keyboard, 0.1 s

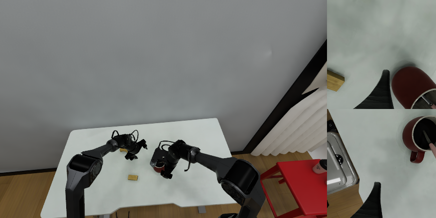R -5 818 308, -20 98 3, 31 4 95, 80. L -166 912 440, 30 94 18, 73 -34 59, 73. Camera 1039, -2 76 65, 100 3 0

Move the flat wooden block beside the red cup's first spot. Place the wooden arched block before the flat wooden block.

R> a23 f16 w3 q2 x19 L> a19 f5 w7 i3 e6 j4 z10
